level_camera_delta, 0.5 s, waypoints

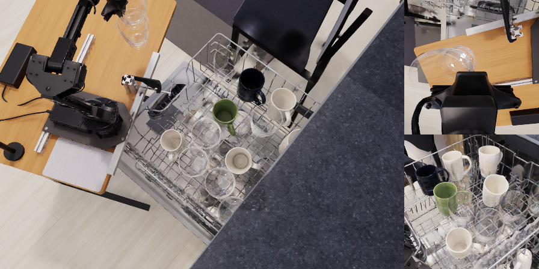R -220 750 579, 5 100 7, -51 8 -85, 4. Camera 1118, 0 95 30, 100 0 0

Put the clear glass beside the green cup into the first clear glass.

R487497505502500500496
